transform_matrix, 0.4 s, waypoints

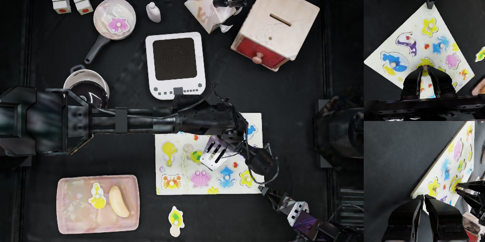R -153 -228 24, 39 63 -67, 36 57 74, 0. L -45 -120 33, -31 -15 -94, -78 61 16, 10. Camera -12 3 677, 7 -2 -100, 1 -100 2
right matrix: -0.848 0.362 0.387 -0.153 0.529 0.569 0.629 -0.228 0.007 0.738 -0.674 0.024; gripper: 0.000
left matrix: -0.550 -0.777 -0.307 -0.045 -0.778 0.610 -0.150 -0.120 0.304 0.157 -0.940 0.033; gripper: 0.010

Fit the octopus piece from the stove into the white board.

right matrix: -0.842 0.366 0.396 -0.149 0.539 0.587 0.604 -0.234 -0.011 0.722 -0.692 0.017
left matrix: -0.544 -0.780 -0.309 -0.045 -0.735 0.621 -0.272 -0.116 0.404 0.079 -0.911 0.026; gripper: 0.000
